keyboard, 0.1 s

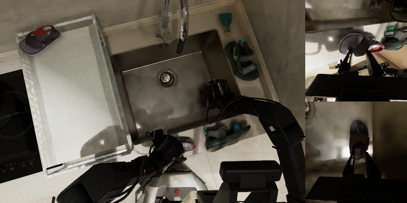R 319 977 156, -1 96 27, 100 0 5, 26. L 107 794 -71, 43 88 18, 87 -46 17, 35. Camera 1054, 3 99 15, 100 -3 0

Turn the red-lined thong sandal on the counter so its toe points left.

L> x35
